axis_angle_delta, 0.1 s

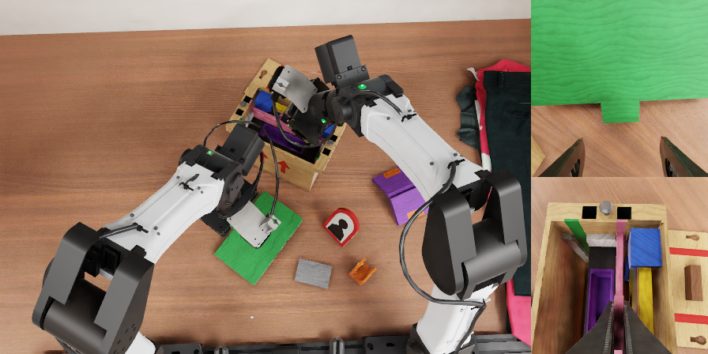R 432 -26 140, 30 53 -79, 87 -49 0, 7. L 271 90 62, 5 -3 -100, -77 64 -6, 56. Camera 24 31 896, 36 -1 -93, -4 -100 0

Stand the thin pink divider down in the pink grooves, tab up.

right position: 0.2 0.0 -0.9; rotation: 0.83 0.55 0.14 0.3; gripper: 0.0
left position: 0.0 0.0 0.0; gripper: 5.6
